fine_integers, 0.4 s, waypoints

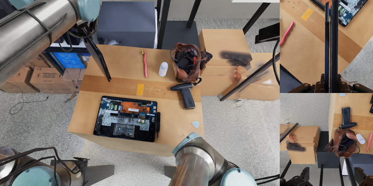R 377 -365 445, 50 -2 -86, 1 100 -1, 88. L 571 225 241, -1 -6 -100, -55 83 -5, 22. Camera 73 -8 769, 41 0 -91, 1 -100 0
37666,-36479,44451,66,26150,-226,8757,57148,22487,24117,8922,-29795,887,2250

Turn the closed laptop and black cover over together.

37666,-36479,44453,65,26150,-226,8760,57010,22028,24754,20432,-23478,333,44
